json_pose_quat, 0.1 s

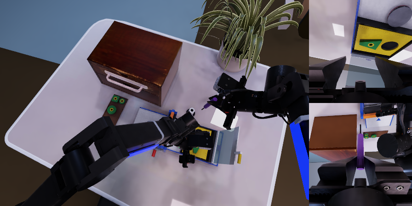R 484 -121 308, 11 73 -68, -99 15 1, 13. L 359 -132 102, 3 -58 -81, 98 19 -10, 65. Camera 225 -25 803, 36 14 -92, 32 -95 -2
{"right": {"position": [0.484, -0.121, 0.308], "rotation": [0.301, -0.595, 0.697, 0.263], "gripper": 0.013}, "left": {"position": [0.359, -0.132, 0.102], "rotation": [0.202, 0.594, 0.744, -0.229], "gripper": 0.065}}

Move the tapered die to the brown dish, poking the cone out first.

{"right": {"position": [0.484, -0.121, 0.307], "rotation": [0.300, -0.595, 0.697, 0.263], "gripper": 0.000}, "left": {"position": [0.382, -0.140, 0.095], "rotation": [0.238, 0.656, 0.675, -0.238], "gripper": 0.066}}
